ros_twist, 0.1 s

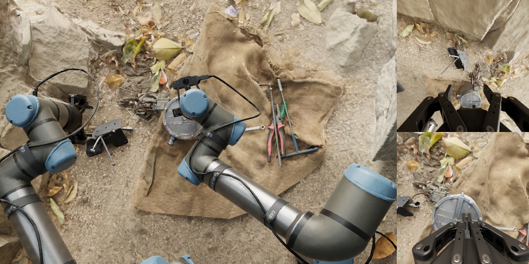R 574 -2 140, 13 0 -99, 0 -100 0, 8. L 594 315 280, 1 -22 -98, 96 -28 7, 80. Camera 352 33 1439, 11 -3 -99, -25 -97 0

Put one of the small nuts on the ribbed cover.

right_twist: {linear: {x: -0.001, y: 0.001, z: -0.009}, angular: {x: 0.00, y: 0.00, z: 0.00}}
right_gripper: {position: 0.000}
left_twist: {linear: {x: 0.000, y: 0.000, z: 0.000}, angular: {x: 0.00, y: 0.00, z: 0.00}}
left_gripper: {position: 0.080}
